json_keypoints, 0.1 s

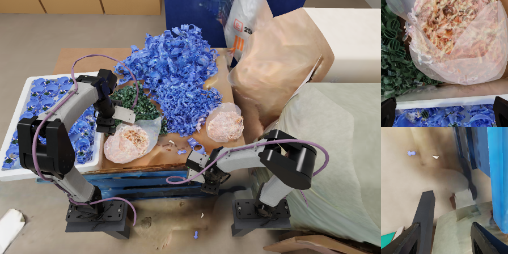R 105 -121 450, 4 -2 -100, 98 -21 4, 45. L 312 266 603, 11 2 -99, -99 7 -11, 88. Camera -192 -11 1335, 55 -3 -83, -2 -100 3
{"right": {"points": [100.7, -119.3, 569.5, 73.5, -114.4, 448.3, 136.7, -128.2, 450.9]}, "left": {"points": [298.7, 263.6, 722.0, 258.3, 269.2, 596.9, 365.5, 262.0, 608.6]}}

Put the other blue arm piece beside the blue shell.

{"right": {"points": [84.6, -107.4, 534.5, 54.3, -109.4, 414.0, 118.3, -113.1, 415.0]}, "left": {"points": [296.2, 263.6, 730.6, 260.1, 265.0, 603.8, 367.9, 257.0, 620.2]}}
